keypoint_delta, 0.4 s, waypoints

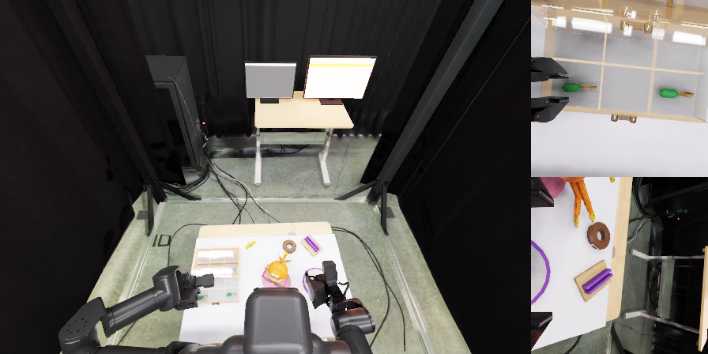R 262 1059 414, -11 57 82, 99 -3 15, 105. L -298 1171 325, 17 99 2, 13 -1 -99, 22. Camera 1211, 2 73 68, 100 -2 0

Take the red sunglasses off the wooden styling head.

L501462501501501498500500507
